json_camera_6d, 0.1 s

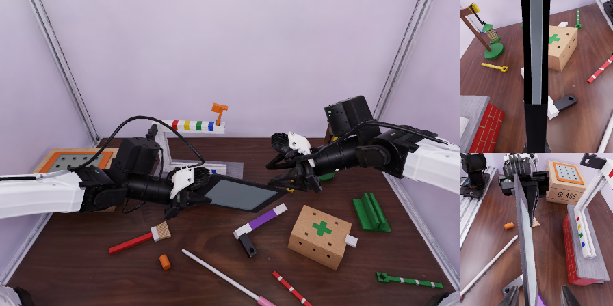R 93 46 567, -86 29 41, 2 -80 60, 39. L -57 109 618, 86 25 44, 6 82 -57, 4. Camera 663, -1 -77 -64
{"right": {"position": [0.093, 0.046, 0.567], "rotation": [-0.506, -0.528, -0.682, 0.021, -0.798, 0.602], "gripper": 0.039}, "left": {"position": [-0.057, 0.109, 0.618], "rotation": [0.501, -0.516, -0.695, 0.055, 0.820, -0.570], "gripper": 0.004}}

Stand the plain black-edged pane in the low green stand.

{"right": {"position": [0.094, 0.058, 0.565], "rotation": [-0.579, -0.473, -0.665, -0.045, -0.795, 0.605], "gripper": 0.040}, "left": {"position": [-0.049, 0.109, 0.621], "rotation": [0.505, -0.530, -0.682, 0.067, 0.811, -0.581], "gripper": 0.000}}
